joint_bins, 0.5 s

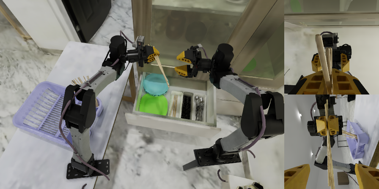R joints -1 93 55 32 -79 88, 369 -147 270, 19 98 -1, -5 0 -100, 66. L joints -26 119 93 23 62 -87, 431 -58 277, 5 -100 -3, 0 -3 100, 3. Camera -87 43 860, 47 -2 -88, -9 -100 -2

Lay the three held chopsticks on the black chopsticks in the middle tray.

128 128 128 127 128 128 178 127 132 132 132 130 123 0
